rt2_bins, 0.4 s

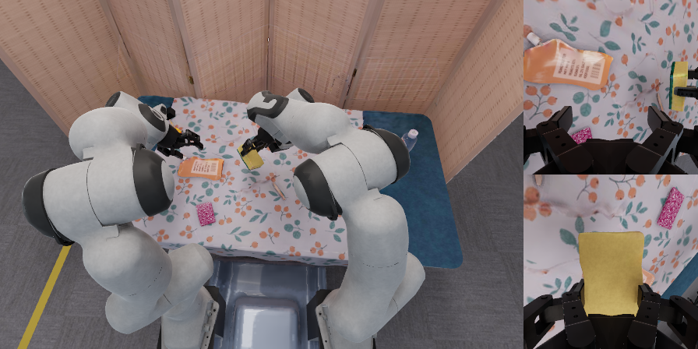R 531 79 143, -8 55 -83, -55 67 50, 53. L 488 286 196, 11 -47 -87, 11 -87 48, 85. Camera -136 12 1105, 51 2 -86, 3 -100 0

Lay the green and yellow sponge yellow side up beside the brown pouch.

0 133 137 106 73 120 140 166 126 142 125 181 144 150 1
